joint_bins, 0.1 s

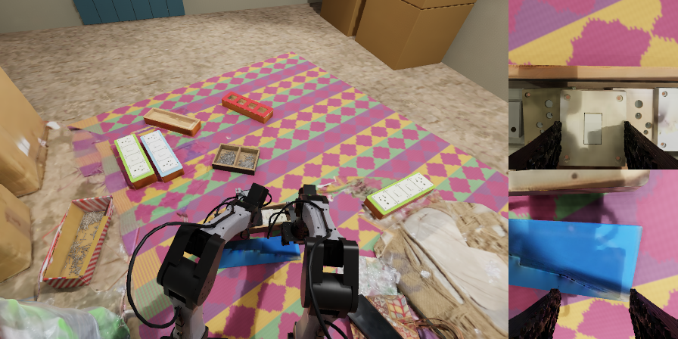R joints -4 102 68 -56 -11 -13, 315 -141 62, 3 18 -98, 14 -98 -17, 59. L joints -24 107 68 -28 -15 -31, 403 20 57, 45 8 -89, 18 -98 0, 51. Camera -59 -20 881, 65 1 -76, 3 -100 0

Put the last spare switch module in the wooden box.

128 128 128 128 128 128 158 128 128 128 127 128 128 126
